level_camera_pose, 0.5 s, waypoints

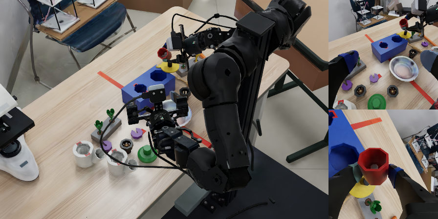R 3 989 1148, -79 56 26, -13 -56 82, 38. L -31 887 844, -19 20 96, 98 -2 20, 100. Camera 1126, 0 74 67, 100 0 0
R501747537421556526487444582038 L492722461481520596598498520100

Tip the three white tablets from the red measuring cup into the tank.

R500748537425557534482434573000
